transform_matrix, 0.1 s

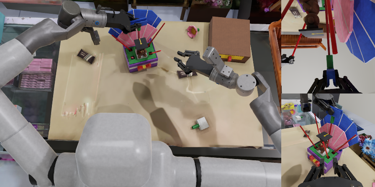R 412 -171 221, 52 82 -22, 85 -50 16, 19. L 524 -19 265, 25 -83 -50, 96 29 -1, 15. Camera 2 -45 1040, 31 1 -95, 2 -100 -1
right matrix: -0.018 0.851 0.525 0.412 0.271 -0.501 0.822 -0.171 0.962 0.157 -0.222 0.221; gripper: 0.019
left matrix: -0.150 0.957 0.249 0.524 0.477 0.291 -0.830 -0.019 -0.866 -0.006 -0.500 0.265; gripper: 0.015

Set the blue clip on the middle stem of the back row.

right gripper: 0.020
left matrix: -0.153 0.956 0.248 0.524 0.478 0.292 -0.828 -0.019 -0.865 -0.008 -0.502 0.257; gripper: 0.001
